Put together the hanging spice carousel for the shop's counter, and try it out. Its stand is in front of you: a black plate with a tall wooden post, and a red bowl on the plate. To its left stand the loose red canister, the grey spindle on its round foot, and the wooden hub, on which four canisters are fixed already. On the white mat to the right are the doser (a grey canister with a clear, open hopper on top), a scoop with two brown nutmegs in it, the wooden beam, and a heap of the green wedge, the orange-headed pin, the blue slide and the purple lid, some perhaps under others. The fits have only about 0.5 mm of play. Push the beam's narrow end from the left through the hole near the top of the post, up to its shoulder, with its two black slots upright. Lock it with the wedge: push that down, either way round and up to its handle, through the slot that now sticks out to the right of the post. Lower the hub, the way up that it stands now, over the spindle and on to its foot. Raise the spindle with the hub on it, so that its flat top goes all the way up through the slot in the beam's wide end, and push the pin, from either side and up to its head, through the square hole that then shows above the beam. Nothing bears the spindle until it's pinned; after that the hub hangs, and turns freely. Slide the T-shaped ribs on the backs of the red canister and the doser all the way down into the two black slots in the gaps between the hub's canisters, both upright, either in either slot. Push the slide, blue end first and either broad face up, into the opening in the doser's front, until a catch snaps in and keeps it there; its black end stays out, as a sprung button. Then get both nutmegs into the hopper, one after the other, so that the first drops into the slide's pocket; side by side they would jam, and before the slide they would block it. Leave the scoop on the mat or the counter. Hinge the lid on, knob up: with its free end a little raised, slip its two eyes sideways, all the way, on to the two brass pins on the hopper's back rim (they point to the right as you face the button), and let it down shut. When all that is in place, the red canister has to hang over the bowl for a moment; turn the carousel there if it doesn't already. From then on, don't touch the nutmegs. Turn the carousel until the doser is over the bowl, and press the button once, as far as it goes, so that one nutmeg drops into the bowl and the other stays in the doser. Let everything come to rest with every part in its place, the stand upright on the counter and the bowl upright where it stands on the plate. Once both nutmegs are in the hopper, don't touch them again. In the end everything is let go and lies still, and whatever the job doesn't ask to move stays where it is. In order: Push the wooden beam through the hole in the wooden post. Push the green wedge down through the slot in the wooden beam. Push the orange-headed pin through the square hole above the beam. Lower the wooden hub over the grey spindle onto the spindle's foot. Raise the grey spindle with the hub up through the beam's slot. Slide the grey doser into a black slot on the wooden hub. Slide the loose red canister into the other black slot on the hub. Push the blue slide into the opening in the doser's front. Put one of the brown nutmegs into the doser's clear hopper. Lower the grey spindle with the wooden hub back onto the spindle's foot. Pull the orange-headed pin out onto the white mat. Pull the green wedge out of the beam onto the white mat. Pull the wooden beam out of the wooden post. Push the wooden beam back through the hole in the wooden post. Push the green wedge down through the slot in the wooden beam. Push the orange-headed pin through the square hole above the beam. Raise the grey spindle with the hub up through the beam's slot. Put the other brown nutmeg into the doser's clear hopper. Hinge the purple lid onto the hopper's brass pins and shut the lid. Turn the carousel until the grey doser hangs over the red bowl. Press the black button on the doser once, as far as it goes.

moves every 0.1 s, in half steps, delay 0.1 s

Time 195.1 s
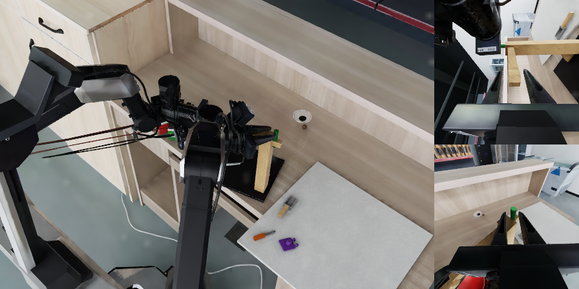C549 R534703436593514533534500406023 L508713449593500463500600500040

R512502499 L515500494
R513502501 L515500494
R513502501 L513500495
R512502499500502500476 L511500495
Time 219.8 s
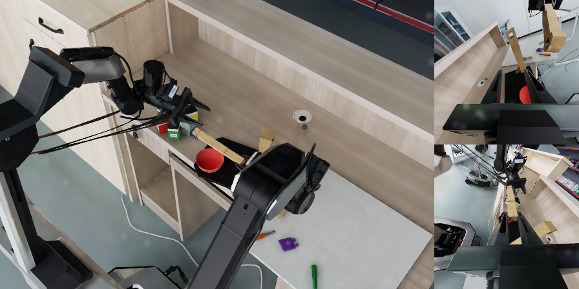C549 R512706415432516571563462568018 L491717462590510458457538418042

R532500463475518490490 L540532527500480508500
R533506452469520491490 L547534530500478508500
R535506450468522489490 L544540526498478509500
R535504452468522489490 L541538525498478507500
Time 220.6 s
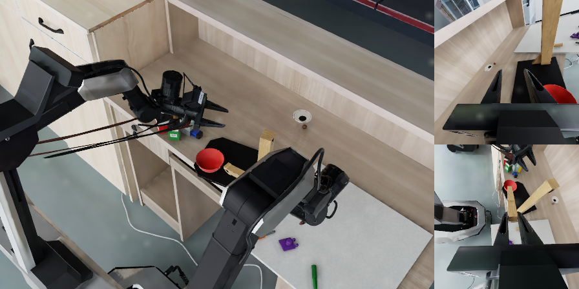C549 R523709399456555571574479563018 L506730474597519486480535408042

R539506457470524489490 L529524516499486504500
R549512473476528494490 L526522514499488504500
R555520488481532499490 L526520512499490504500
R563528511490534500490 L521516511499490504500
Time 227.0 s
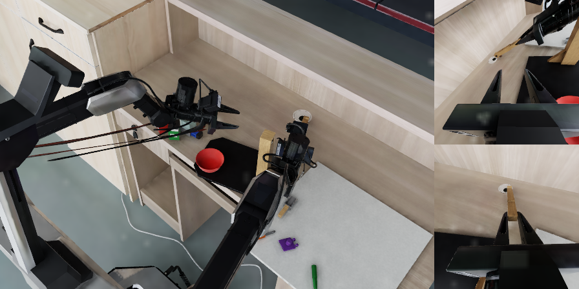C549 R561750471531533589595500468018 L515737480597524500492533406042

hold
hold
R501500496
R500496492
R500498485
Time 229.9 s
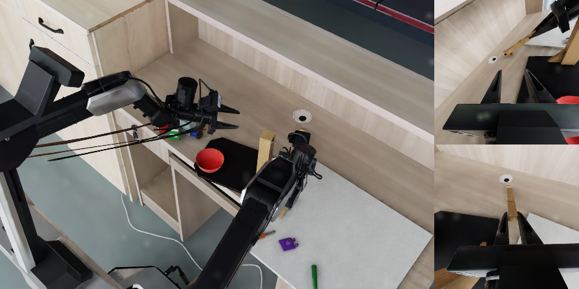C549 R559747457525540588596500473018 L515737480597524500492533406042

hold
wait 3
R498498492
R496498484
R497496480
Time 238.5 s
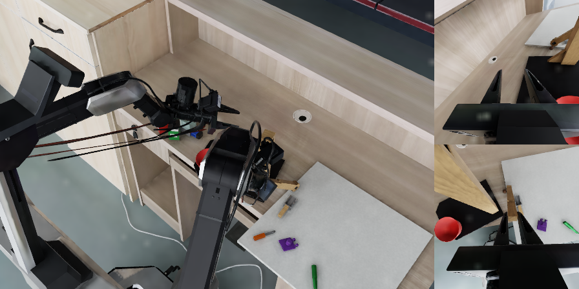C549 R534735420556571543561500421018 L515737480597524500492533406042

R496500507
R496500507
R498500507
R498500507
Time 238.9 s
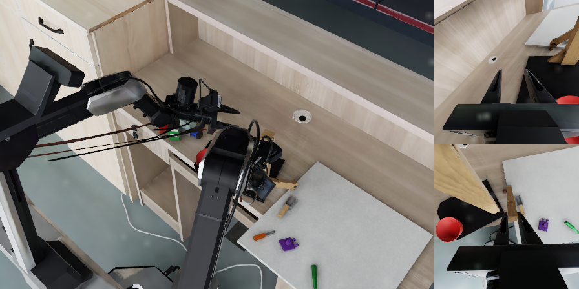C549 R534735421556571543561500421018 L515737480597524500492533406042

R496500507
R496500507
R496500507
R496500507
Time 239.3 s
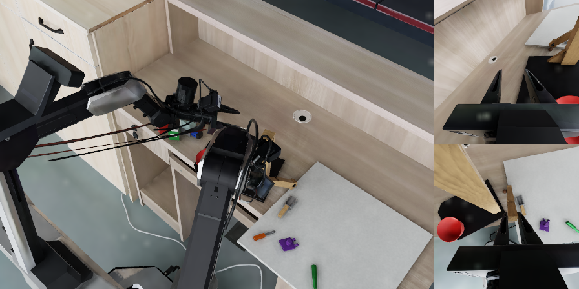C549 R533735422556571543561500421018 L515737480597524500492533406042

R497498505
R499500504
hold
hold
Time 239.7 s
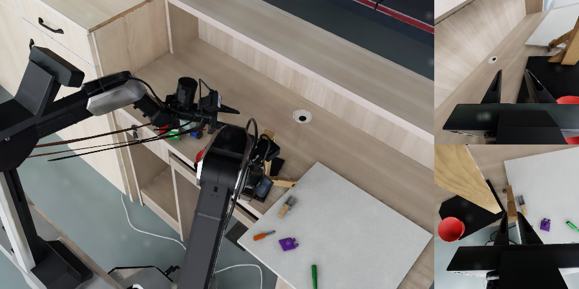C549 R533735423556571543561500421018 L515737480597524500492533406042

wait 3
R498500500 L477482489501510496500
R497500503 L455464478500520494500
R497498503 L451464484500518494500
R497500503 L448458488504518493500
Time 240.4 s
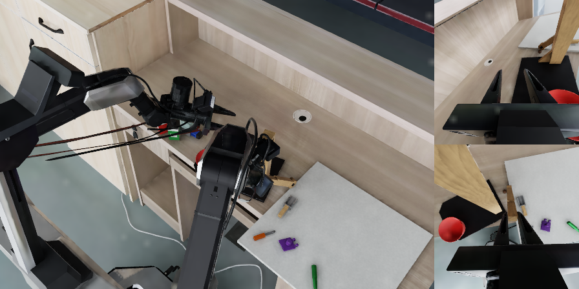C549 R532735423556571544561500421018 L509733476597521490484532407042

R497500503 L443462479502524493500
R497500503 L455474484501518496500
R500496500 L456468488502516493500
R501494496 L447464478502522491500
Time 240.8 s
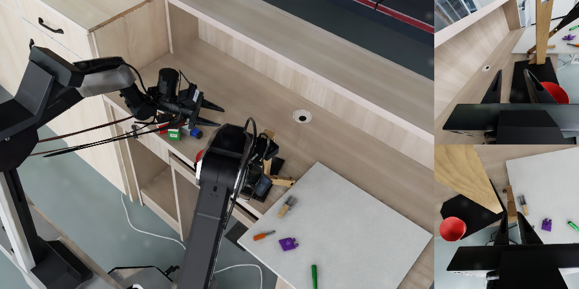C549 R532735423555571544562500421018 L500727471596517476471533410042

R503494495 L462474489503514495500
R510482483 L463474493503514495500
R518470473 L456468480502520493500
R532460455500494500490 L450466482502520491500
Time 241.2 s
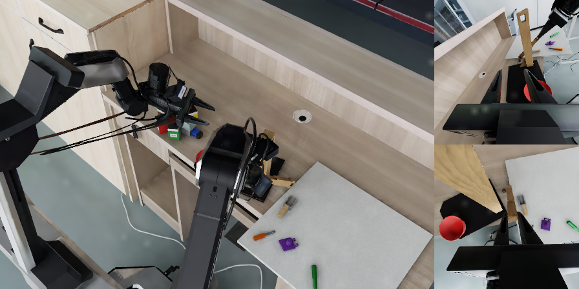C549 R532733421555571543562500421018 L492721467592513463461534415042

R541456442502486500490 L455466484504518491500
R539464449501492498490 L469478491503512495500
R540468447501486498490 L471480491501510496500
R540474445501474498490 L468476487503512495500
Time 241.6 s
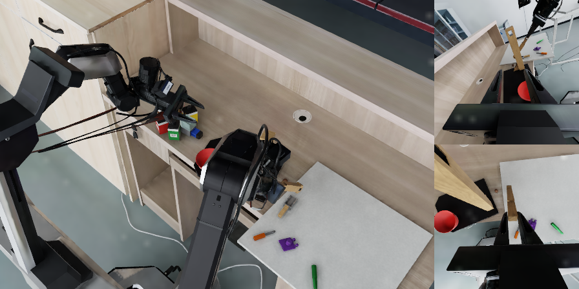C549 R537729414551572548570499428018 L486716464588509454454536419042

R543478442501482498490 L471480491503510495500
R543474440501482498490 L471478491503512495500
R538472439501470498490 L466478488500514494500
R536468437505468497490 L464476488500514494500
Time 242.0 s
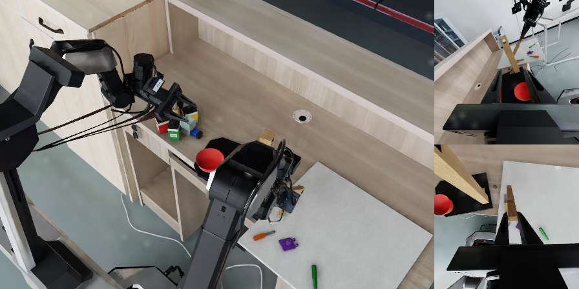C549 R542726403537572558585498448018 L480712461583506445447538424042

R531466443507470494490 L467476490501512496500
R514468455511470493490 L471478491501512496500
R500470465511470495490 L473478490503510495500
R491472471511468495490 L475484492503508495500
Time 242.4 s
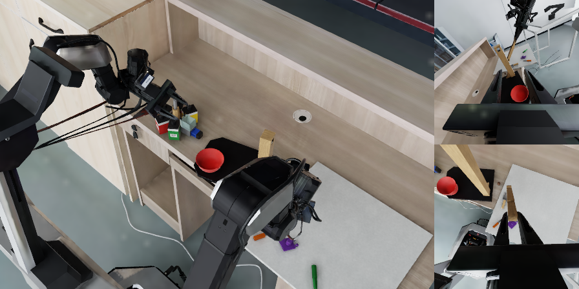C549 R544720396523567570596498471018 L474708458578504438442540429042

R485472475511468495490 L475484492501510496500
R484472477513468493490 L483490496501506498500
R484472479513468493490 L490494500
R484472479513468495490 L494494500
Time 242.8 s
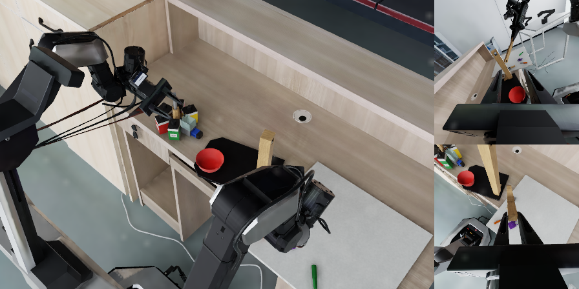C549 R539715393505560580600495497018 L471706457576503435439541432042

R484472479511468495490 L496496499501502498500
R487470481513468493490 L496498501
R485468483513468493490 L496498501
R484472487513468495490 L496498501
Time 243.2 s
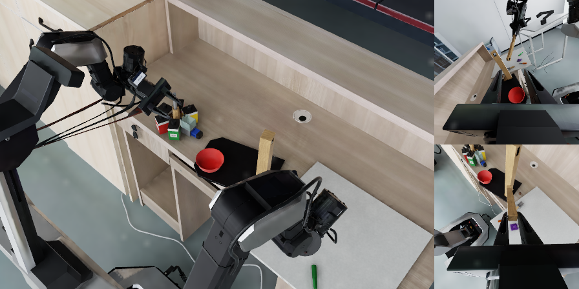C549 R535712390488554583598492519018 L471705457575503434439540432042

R484474492516468496490
R481478505517468496490
R477484514518468498490
R470488530520468499490
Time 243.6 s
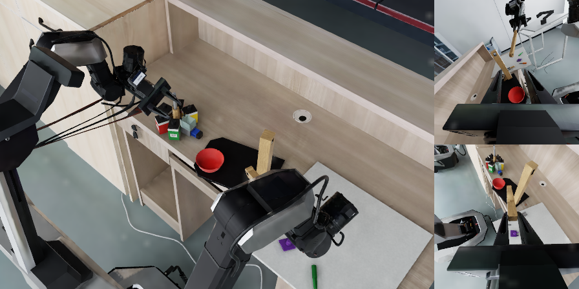C549 R529706390468544584589483543018 L470705457575503434439541432042

R465492542521470501490
R460494553523470502490 L498498500
R458496562526470504490
R459500566528470503490
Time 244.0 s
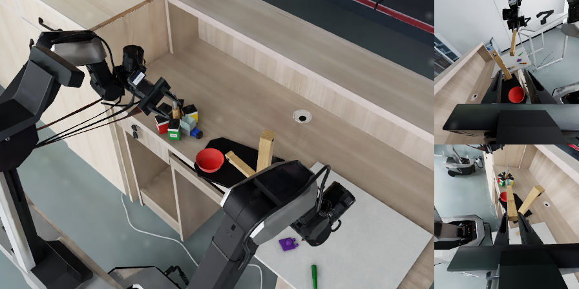C549 R522703399451530582579475557018 L470705457575503434439541432042

R457502566528472503490
R471506542517482502490
R469506541517482502490
R466498552523476502490
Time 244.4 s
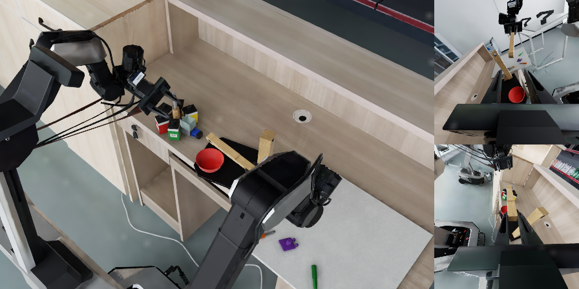C549 R517703409439517577571468563018 L470705457575503434439541432042

R473502540516482500490
R468510539510488500490
R465504540511490501490
R459506541510488500490
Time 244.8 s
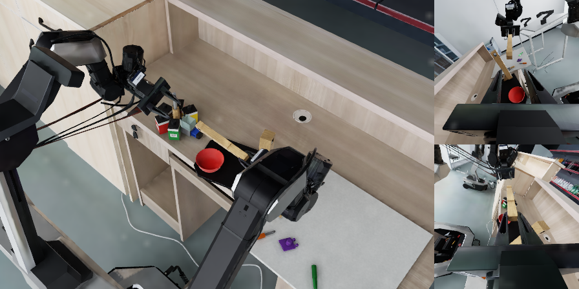C549 R512701418432508573564460565018 L470705457575503434439541432042

R464512530506490500490
R473510523
R478504520
R480504517
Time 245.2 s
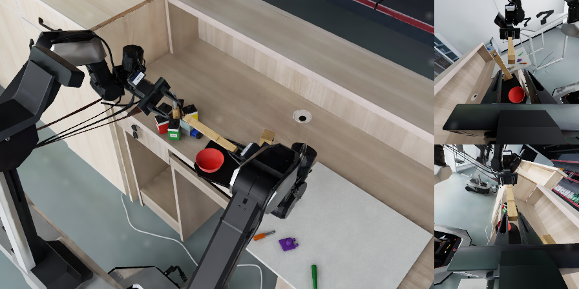C549 R506703423428506570562459567018 L470705457575503434439541432042

R483502515
R486502512
R488500511
R490500511
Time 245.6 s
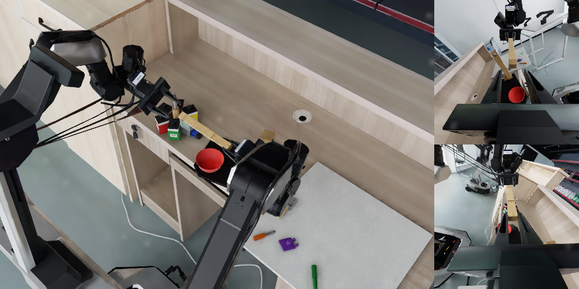C549 R503703426428506569562459567018 L470705457575503434439541432042

R490500509
R492500508
R495500505
hold
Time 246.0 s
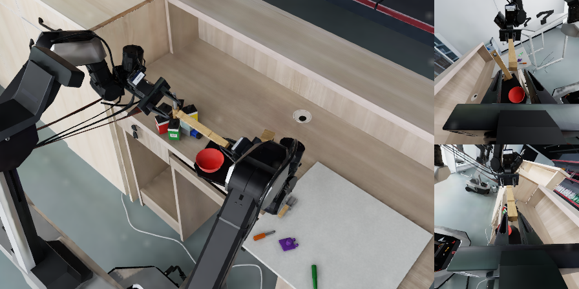C549 R501703427428506569561459568018 L470705457575503434439541432042

hold
hold
hold
hold
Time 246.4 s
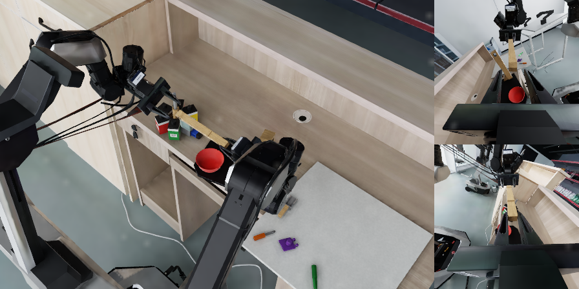C549 R501703427428506569561459567018 L470705457575503434439541432042

L520502483500502498500
L535502468
L544506460
L532506469
L525502477
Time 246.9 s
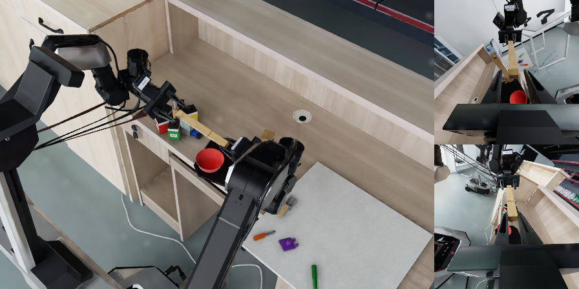C549 R501703427428506569561459567018 L476705452574502433439543434042

L522500482
L523500478
L520502481
L516502484
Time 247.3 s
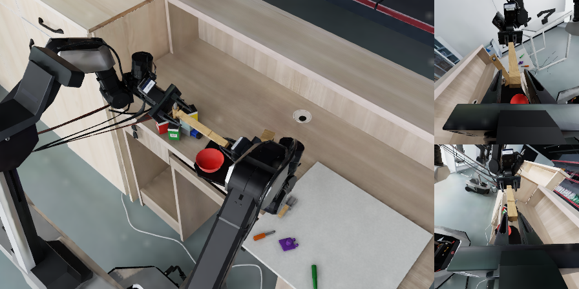C549 R501703427428506569561459567018 L479705449575502433440544434042

L515502486
L515502486
L512502489
L512502491
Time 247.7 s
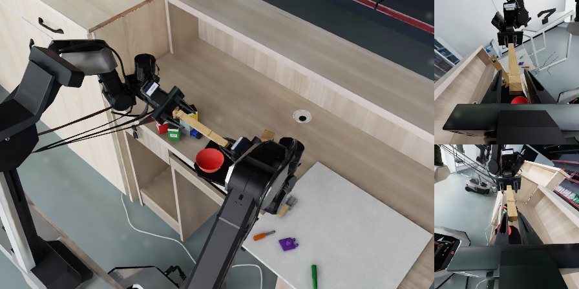C549 R501703427428506569561459567018 L481705447575502433440544434042

L512500491
L510502491497500503460
L506502492497500503460
L505502497497500503473
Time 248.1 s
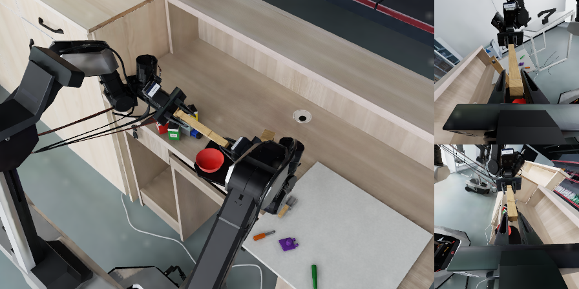C549 R502703427428506569562459567018 L482705447575502433440544434018

L503502497499500502483
L503502497499500502483
L503500497499500502483
L503500497
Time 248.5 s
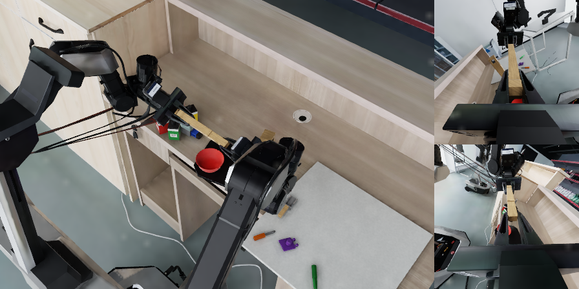C549 R502703427428506570562459567018 L482705447575502433439543433018

L503500497
L503500497
L503500497
L501500498
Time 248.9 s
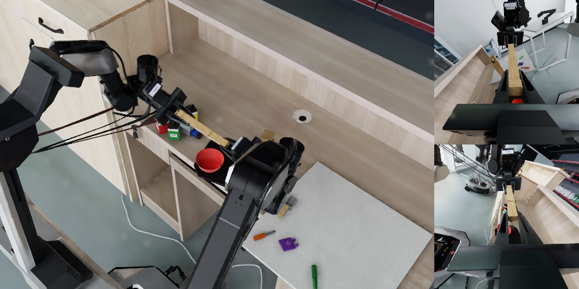C549 R502703427428506570562459567018 L482705447575502433439543433018

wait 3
R498500500500500500519
R498500500500500500519
R498500500500500500515
L497500505
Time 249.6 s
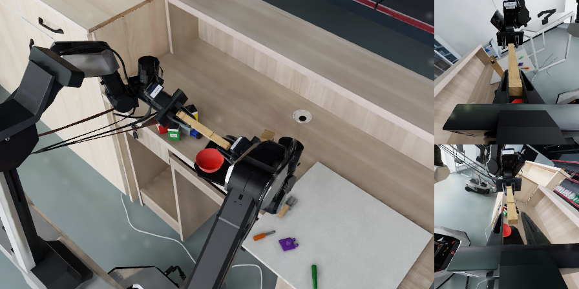C549 R501703427428506569561459567035 L483705445574503433439542433018

R504500499 L496500507
R504500499 L497500505
L497500505
R523502478496502499500
R545504458494504500500
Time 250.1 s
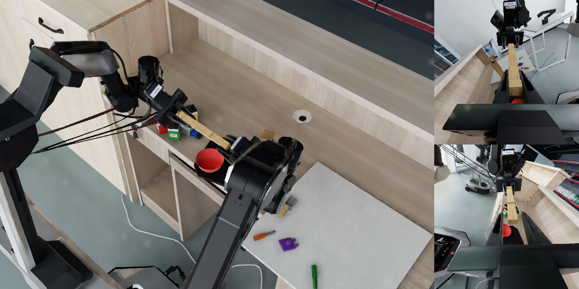C549 R501704426428507569561458568035 L482705446575503433439542433018

R564498449492508500500
R559510456481516497500 L507504504512496491490
R549522465470520495500 L513508509525492484490
R544522468467522494500 L517510510530490480490
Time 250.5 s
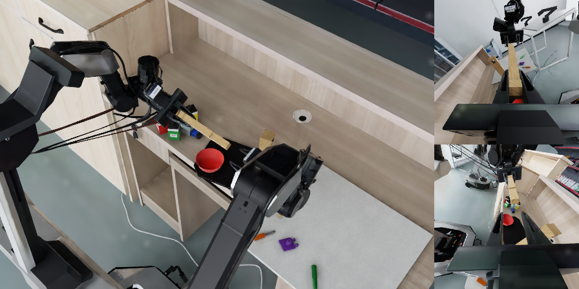C549 R511708418434518573566467568035 L483706447576503435443551436018

R544522468467522494500 L516508508529490483490
R544524468469522491500 L516508508529490483490
R544524468469522491500 L516506508529492483490
R543526467469520493500 L517506504528492481490
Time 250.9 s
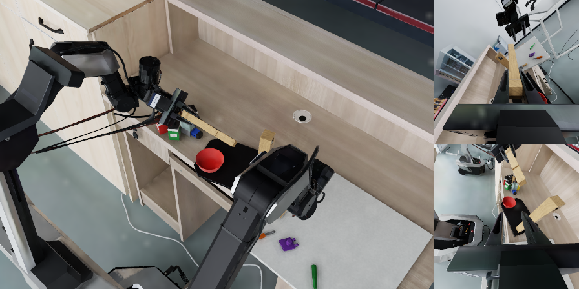C549 R519715412446538575574479564035 L486708450581506442455570444018

R543526467467520494500 L517506504528492481490
R543528467467522494500 L515508502529492483490
R541526467469522493500 L516506504527492483490
R541528467467522494500 L516504504527492483490
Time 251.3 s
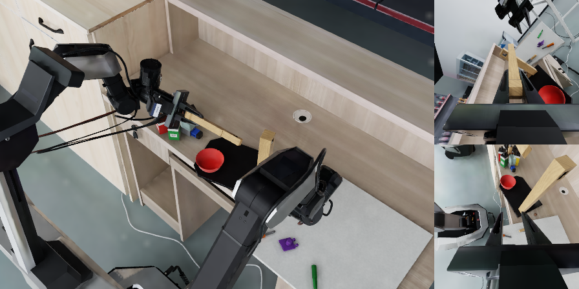C549 R525721406457555571581489558035 L488709451585507448466582454018

R541528467467520494500 L515506502527492483490
R541530467467520494496 L515506502525494484490
R543532465467522494500 L515506502525494484490
R541534465467520494500 L515506502523492486490
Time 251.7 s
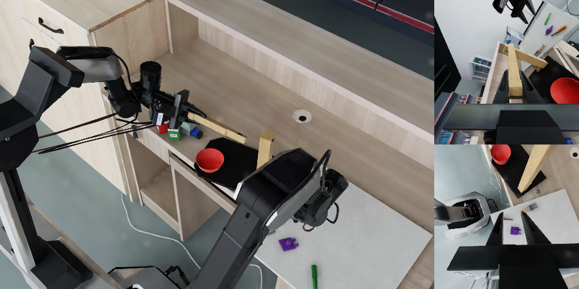C549 R534728398472575560589498545032 L491711454589506455479593470018

R539534466467520494500 L515504502523494486490
R539536466466520494500 L515502500523494484490
R539536466466520496500 L515504502523494484490
R539536466466522496500 L515504500521494486490
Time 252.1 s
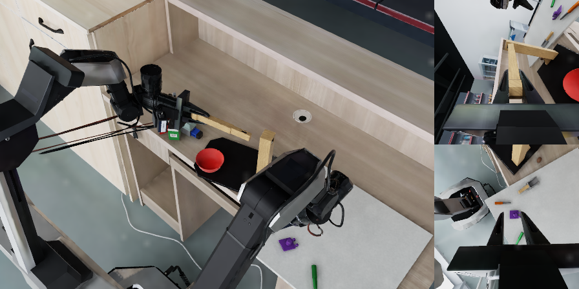C549 R541734392483588544595503532031 L493712455591504460489598484018

R539538466466522494500 L515504500519494487490
R537538466468520496500 L514500499516496490490
R537538466468520496500 L516500496515498492490
R538540464466520496500 L515500494511498493490
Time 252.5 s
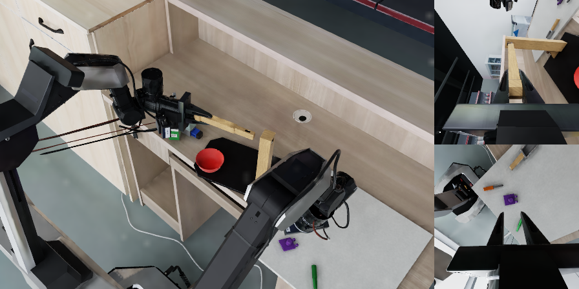C549 R549741385492597524599504517031 L495713456593502463495600494018

R536540464466520496500 L515498494509498494490
R533538467468518496495 L511500493507498494490
R528534470472516497495 L507498494505500497490
R523528476477512500500 L505498495
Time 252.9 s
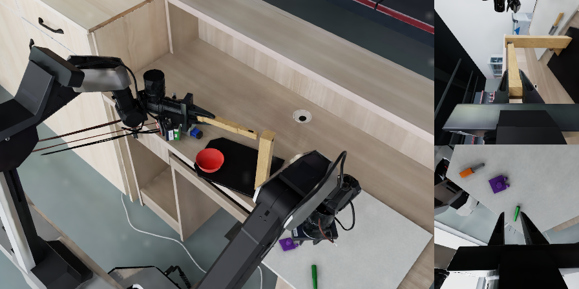C549 R555747379498600504600502503027 L497713456593501464498600497018

R513518484488506501500 L505496495
R511516487490506500500 L505496495
R513514484487508499500 L505498495503500497490
R513514486489508499500 L503498497
